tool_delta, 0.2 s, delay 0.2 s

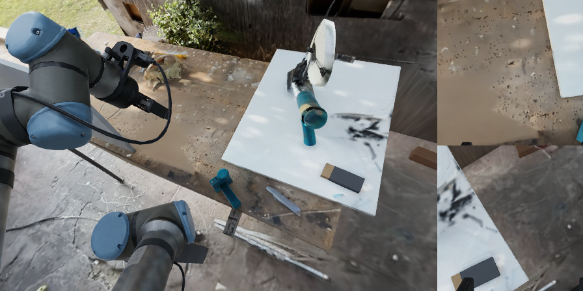R 384 441 153, 24 93 28, 53 12 -84, 88. L -256 431 381, 16 94 30, 84 3 -54, 88. Camera 759, -16 85 49, 98 18 0

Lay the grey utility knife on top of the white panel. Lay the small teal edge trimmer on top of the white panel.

R400438552487491549500 L457552559496487517500
